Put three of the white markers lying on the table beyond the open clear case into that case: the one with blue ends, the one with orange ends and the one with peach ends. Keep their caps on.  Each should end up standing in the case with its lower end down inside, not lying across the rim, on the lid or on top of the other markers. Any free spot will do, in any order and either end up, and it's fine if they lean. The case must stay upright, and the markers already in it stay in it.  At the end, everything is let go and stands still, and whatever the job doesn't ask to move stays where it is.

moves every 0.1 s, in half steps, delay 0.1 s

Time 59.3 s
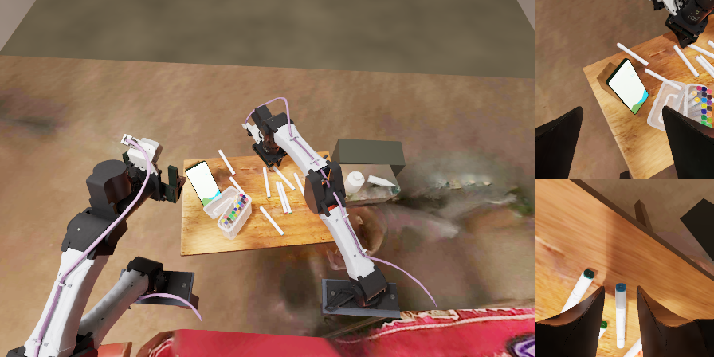C562 R501743392489598513577500564032 L434671348532541586594500465083

hold
hold
R500500498500500500468
R500500498500500500468
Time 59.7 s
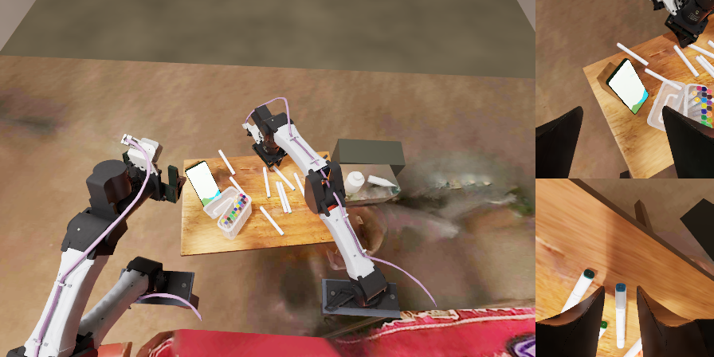C562 R501743392489598513577500564024 L434671348532541586594500465083

R500500498500500500486
R500500498500500500492
R500500498500500500492
R500500498500500500492
R500484498503500504492
R502470498507502505492
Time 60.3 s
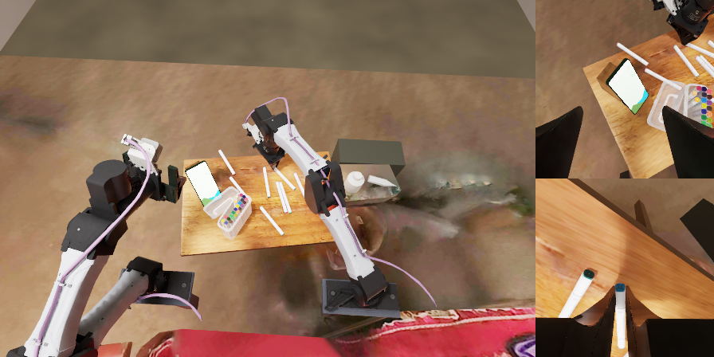C562 R501743392489598513577500564009 L434671348532541586594500465083

R499430496517504513492
R497388494526506520492
R490352488533506526492
R481324483540508531492
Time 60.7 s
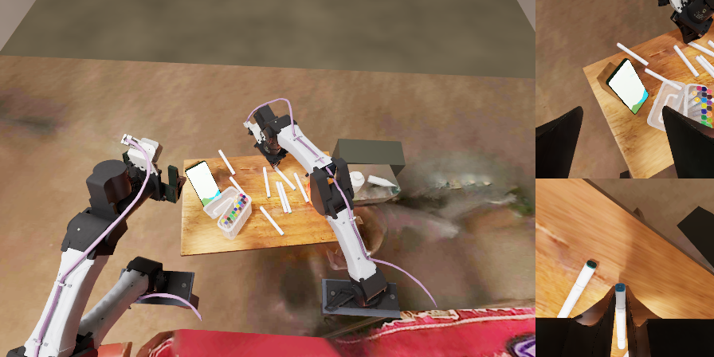C562 R502737391484596521577499563009 L434671348532541586594500465083

R471322473541510535492
R467334461539510534492
R457356445534508532492
R452370436534508530492
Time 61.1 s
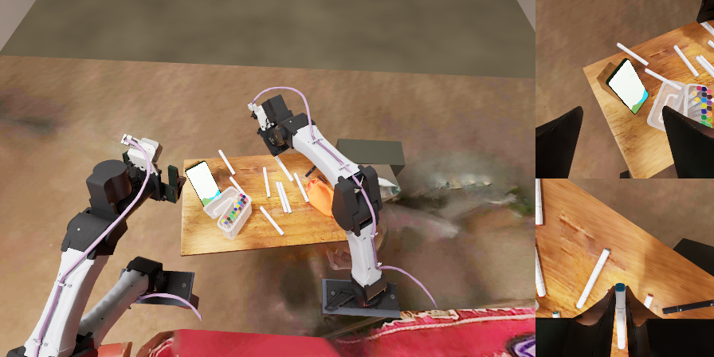C562 R499712390470585544581497559009 L434671348532541586594500465083

R453378431534508532492
R455380431536510532492
R458386428536512532492
R460394426536512532492
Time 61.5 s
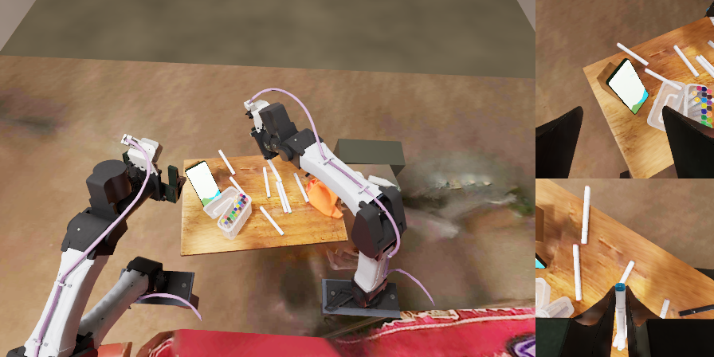C562 R490695382458567561582498557009 L434671348532541586594500465083

R464406423534512530492
R468414423534514530492
R472424422534514530492
R476432423534514530492
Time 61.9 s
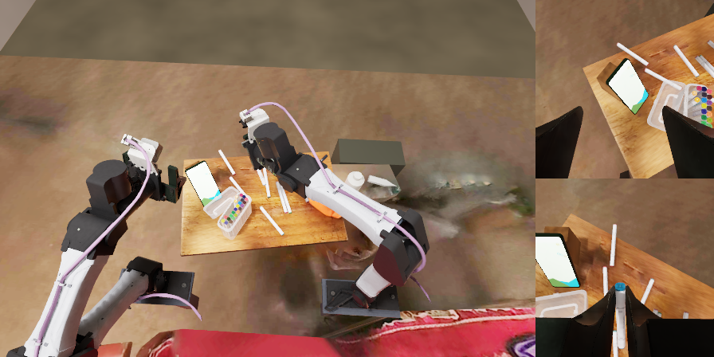C562 R481679369450542576584501555009 L434671348532541586594500465083

R492454447522512520492
R497462448522514520492
R494460444529514525492
R489462427534512528492
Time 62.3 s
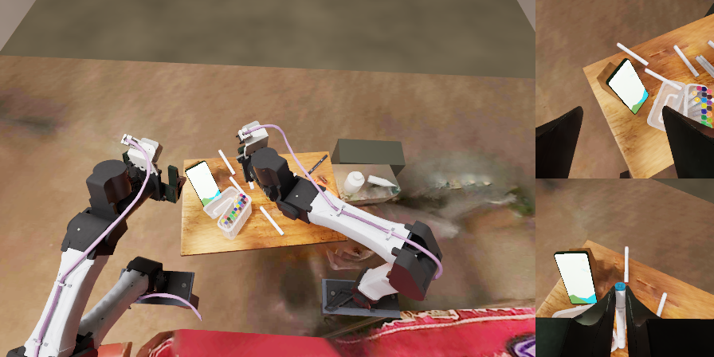C562 R477674362449525582585503552009 L434671348532541586594500465083

R495468426534512528492
R509480450523512516492
R509498460516512507492
R502496465514510508492
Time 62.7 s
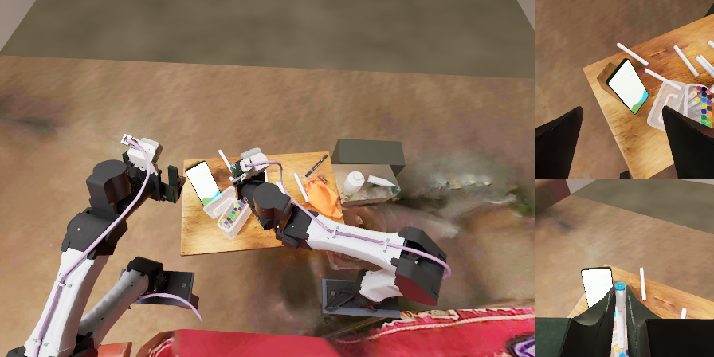C562 R473671352450502587587507549009 L434671348532541586594500465083

R493498463514506508492
R492510469509506503492
R492524479504504497492
R491530483
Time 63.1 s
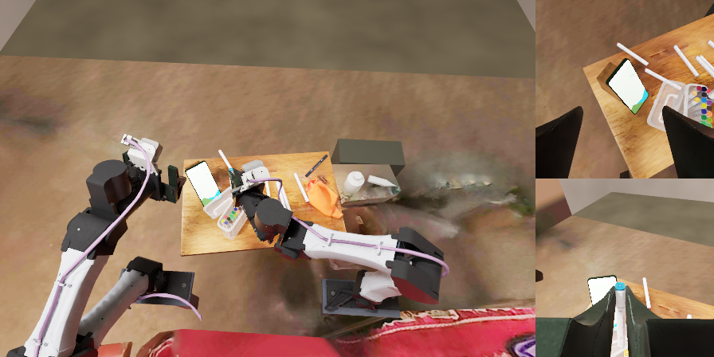C562 R472669348453493588587509548009 L434671348532541586594500465083

R491526485
R489524486
R487522484
R487524484
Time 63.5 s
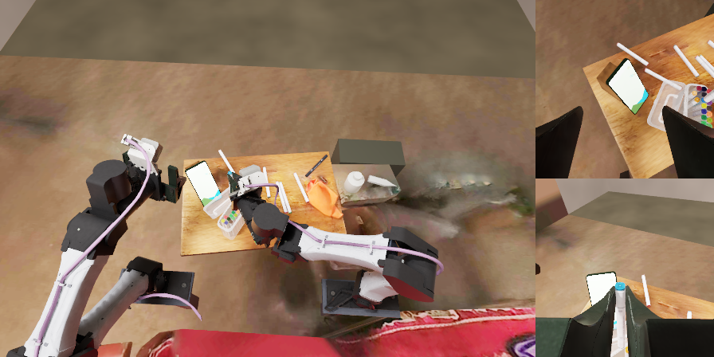C562 R471672347454493589588509547009 L434671348532541586594500465083

R491518485
R494514487
R496508489
R496508489
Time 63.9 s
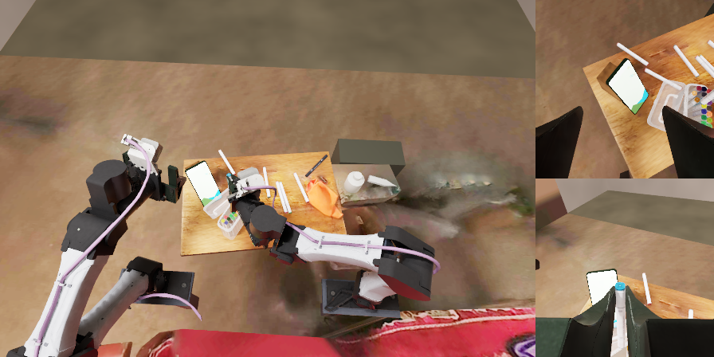C562 R470673347454494589588508546009 L434671348532541586594500465083

R494508487
R494508487
R494508487
R494508489
R494508489
R496506491
R497506492
R497504492
R496504491
R496504491
R497504492
R497504492
R497504492
R497504492
R497504492
R497504492
R499504494
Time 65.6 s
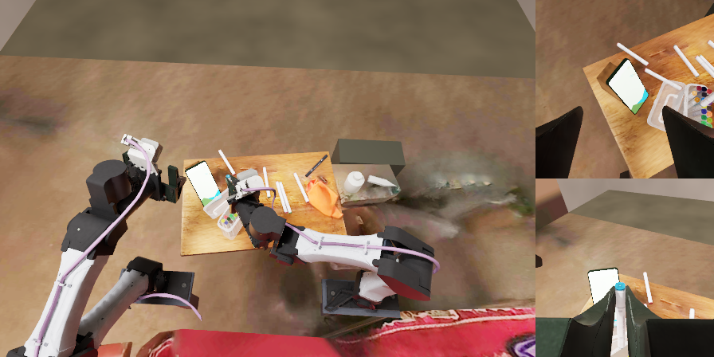C562 R470674346453494588588508547009 L434671348532541586594500465083

R499502496
hold
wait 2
R500504500
R500512498
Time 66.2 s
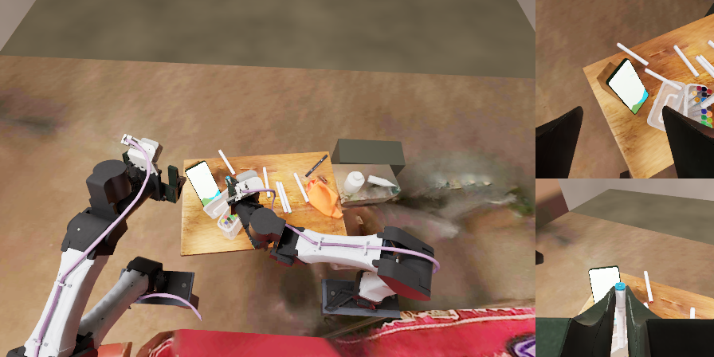C562 R470674345453494588588508547009 L434671348532541586594500465083

R500516498502500500492
R500520498
R498522498
R498518498
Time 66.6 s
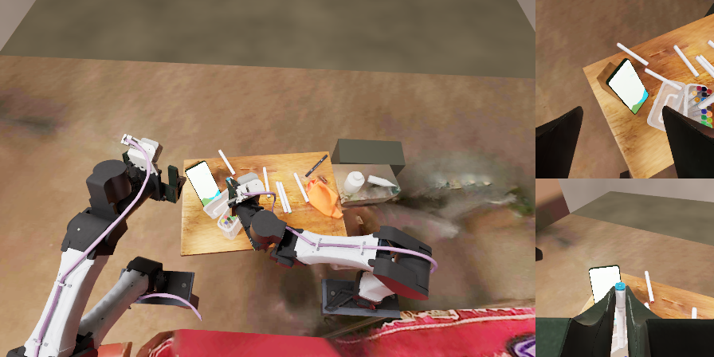C562 R470676345453493588588508547009 L434671348532541586594500465083

R498518498
R500518498
R500516498
R500518498
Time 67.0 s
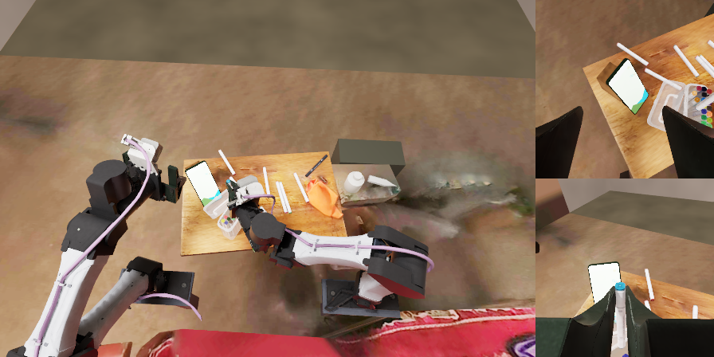C562 R469679345453493588588508547009 L434671348532541586594500465083

R500518498
R500518498
R500518498
R500518498
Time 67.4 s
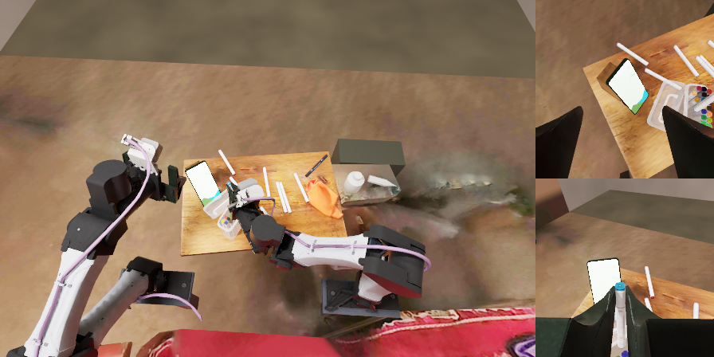C562 R470681344453493588588508547009 L434671348532541586594500465083

R500516498
R500518498
R499518496
R500516498
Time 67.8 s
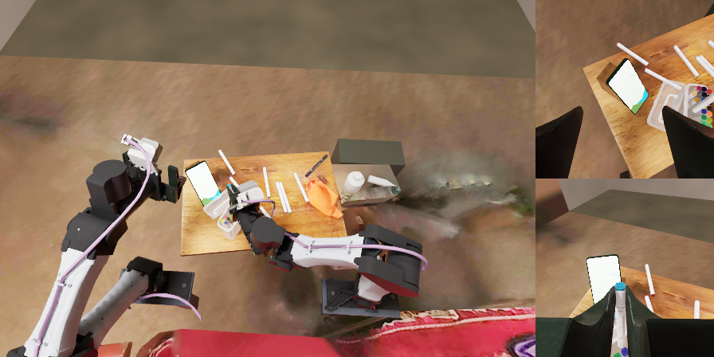C562 R470684344453493588588508547009 L434671348532541586594500465083

R500518498
R500518498
R500518498
R500518498
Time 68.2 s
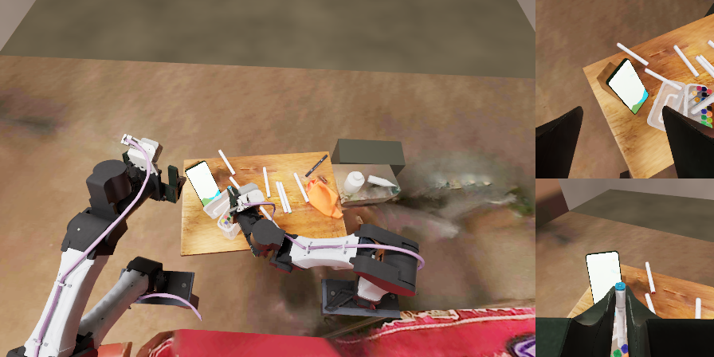C562 R470686344453493588588508547009 L434671348532541586594500465083

R498518498
R498516498
R498520498
R500520498
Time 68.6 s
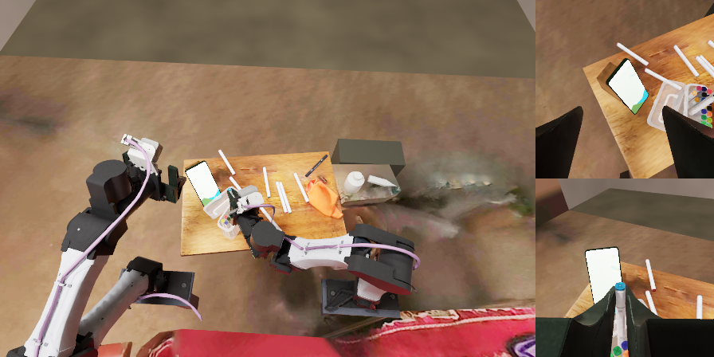C562 R469688343453493588588508547009 L434671348532541586594500465083

R500518498
R500518498
R498518498
R498516498
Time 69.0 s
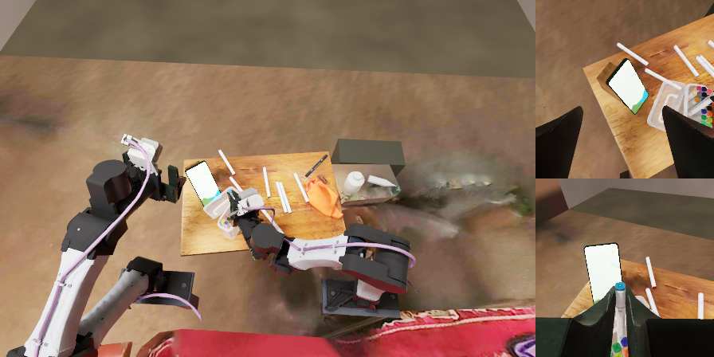C562 R469691343453493588588508547009 L434671348532541586594500465083

R500520498
R500518498
R500518498
R498518498
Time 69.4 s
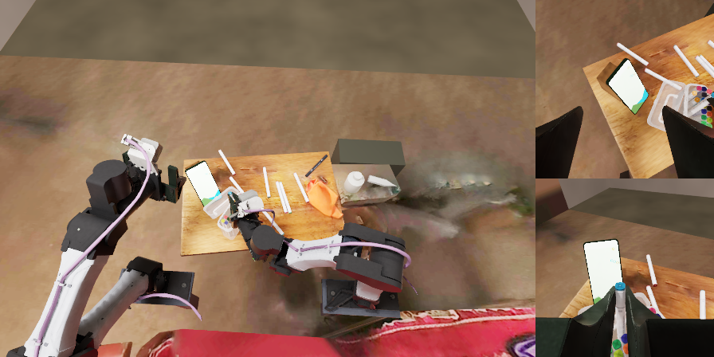C562 R469694343453493588588508547009 L434671348532541586594500465083

R498518498
R498516498
R500520498
R500520498
